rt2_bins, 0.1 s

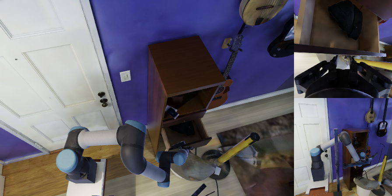R 753 160 -138, 34 46 -82, 85 23 48, 33. Camera 446 -258 1325, 1 51 -86, 100 -1 0

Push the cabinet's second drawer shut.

0 127 132 128 130 128 129 156
